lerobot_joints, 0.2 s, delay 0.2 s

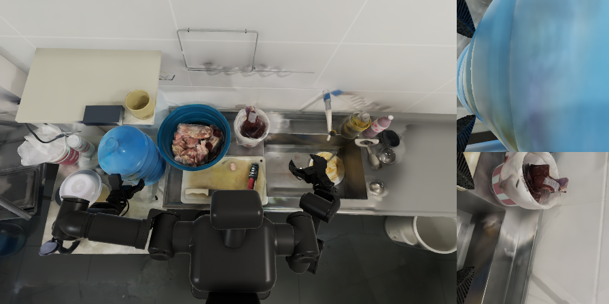R joints 20 -8 -27 -154 17 71 58, 375 -327 369, 78 23 -58, 29 -96 1, 95. L joints 22 108 -59 -109 100 -38 5, 279 547 198, 64 3 -77, 6 -100 1, 95. Camera 41 12 1506, 29 1 -96, 1 -100 0
{"right_j1.pos": 19.5, "right_j2.pos": -8.1, "right_j3.pos": -26.6, "right_j4.pos": -154.2, "right_j5.pos": 17.3, "right_j6.pos": 71.4, "right_j7.pos": 58.3, "right_grip.pos": 100, "left_j1.pos": 21.9, "left_j2.pos": 107.7, "left_j3.pos": -59.3, "left_j4.pos": -109.1, "left_j5.pos": 99.8, "left_j6.pos": -38.1, "left_j7.pos": 4.8, "left_grip.pos": 100}

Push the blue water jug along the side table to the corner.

{"right_j1.pos": 19.5, "right_j2.pos": -8.1, "right_j3.pos": -26.6, "right_j4.pos": -154.2, "right_j5.pos": 17.3, "right_j6.pos": 71.4, "right_j7.pos": 58.3, "right_grip.pos": 100, "left_j1.pos": 20.3, "left_j2.pos": 110.6, "left_j3.pos": -59.6, "left_j4.pos": -111.1, "left_j5.pos": 101.5, "left_j6.pos": -38.0, "left_j7.pos": 4.9, "left_grip.pos": 100}
